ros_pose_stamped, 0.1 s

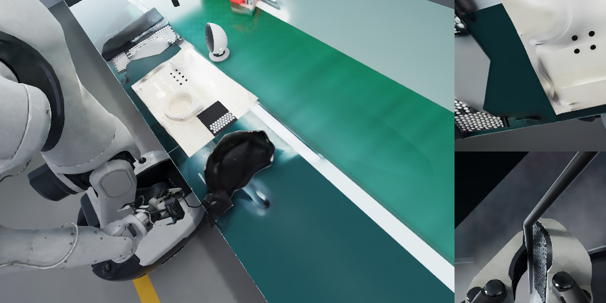R 69 -252 -64, 85 25 -46, -22 -63 -75, 3. L 492 265 226, 2 -4 -100, -28 -96 3, 121. Camera 187 -578 625, 14 43 -89, 78 -60 -16
right_pose: {position: {x: 0.0689, y: -0.2522, z: -0.0636}, orientation: {x: -0.799, y: 0.298, z: -0.417, w: 0.313}}
right_gripper: {position: 0.0034}
left_pose: {position: {x: 0.4922, y: 0.2648, z: 0.2264}, orientation: {x: 0.990, y: -0.141, z: 0.014, w: 0.016}}
left_gripper: {position: 0.1206}

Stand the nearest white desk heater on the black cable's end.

right_pose: {position: {x: 0.0675, y: -0.2374, z: -0.0394}, orientation: {x: -0.790, y: 0.344, z: -0.363, w: 0.356}}
right_gripper: {position: 0.0000}
left_pose: {position: {x: 0.5028, y: 0.2604, z: 0.2280}, orientation: {x: 0.998, y: -0.067, z: 0.008, w: 0.006}}
